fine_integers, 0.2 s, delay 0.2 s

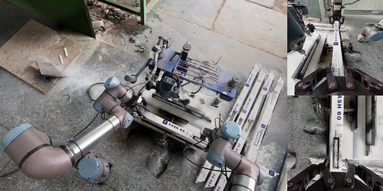R 409 -231 207, 0 0 -100, 100 0 0, 64. L 411 168 219, 0 -67 -74, -100 0 0, 41. Camera 69 15 1253, 39 19 -90, 44 -90 0
40910,-23076,20670,-22200,-22148,19,6420,41144,16792,21909,17894,-17904,6935,4126

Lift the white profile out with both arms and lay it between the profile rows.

40910,-19288,20481,-22201,-22149,21,2406,41144,16792,21909,17894,-17904,6935,2218
